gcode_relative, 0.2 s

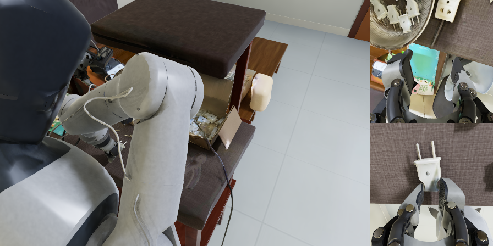R 284 97 30, 29 8 -95, -10 -99 -11, 22. L 458 285 151, 29 -22 -93, -95 -15 -26, 53. Camera -81 -367 714, 62 33 -71, 47 -88 0

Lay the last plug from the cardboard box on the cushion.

T1 G91 G1 X-1.1 Y0.6 Z-4.8 A-0.1 B0.3 C-0.4 S10.9
T2 G91 G1 X0.0 Y0.0 Z0.0 A0.0 B0.0 C0.0 S52.7
